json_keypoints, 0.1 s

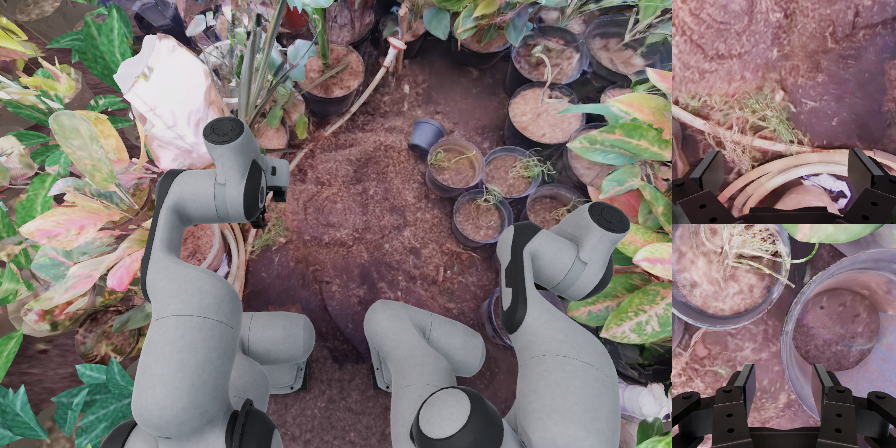R 157 -484 227, -12 -4 -99, -96 -25 12, 39. L 318 187 298, -4 0 -100, -100 0 4, 85. Camera 1 -4 1124, 31 1 -95, -1 -100 -1
{"right": {"points": [170.9, -479.4, 345.8, 185.1, -476.2, 223.1, 128.2, -491.2, 230.4]}, "left": {"points": [323.2, 187.1, 418.2, 265.6, 186.9, 300.6, 370.5, 187.2, 296.1]}}

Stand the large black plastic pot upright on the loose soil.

{"right": {"points": [166.1, -482.9, 313.1, 176.6, -479.2, 190.0, 119.9, -494.3, 199.0]}}
